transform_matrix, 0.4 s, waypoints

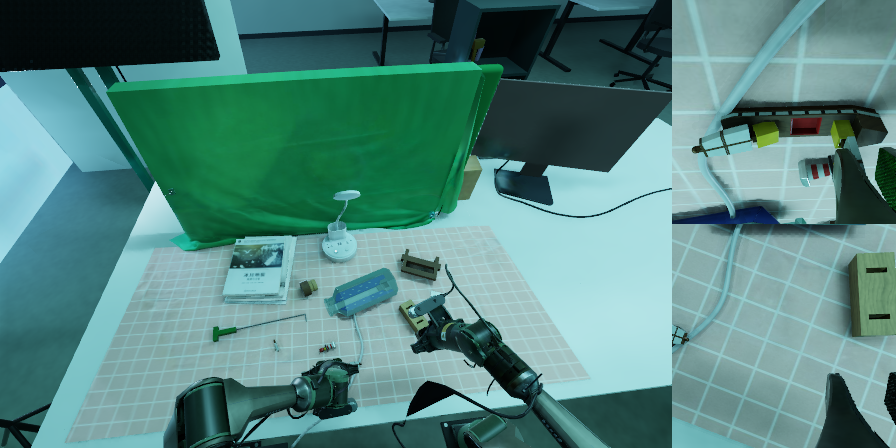R 222 -209 160, 40 15 -91, 36 -93 0, 28. L 190 47 50, 42 5 -90, -7 100 3, 16. Camera -42 31 916, 66 -4 -75, -8 -100 -2
right matrix: 0.843 0.364 0.396 0.222 0.330 -0.931 0.154 -0.209 0.425 0.001 -0.905 0.160; gripper: 0.028
left matrix: -0.903 -0.067 0.425 0.190 -0.049 0.997 0.052 0.047 -0.427 0.026 -0.904 0.050; gripper: 0.016

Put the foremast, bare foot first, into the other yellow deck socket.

right matrix: 0.840 0.363 0.403 0.222 0.329 -0.932 0.153 -0.210 0.431 0.004 -0.902 0.160; gripper: 0.029
left matrix: -0.900 -0.073 0.430 0.192 -0.062 0.997 0.041 0.043 -0.432 0.010 -0.902 0.056; gripper: 0.008
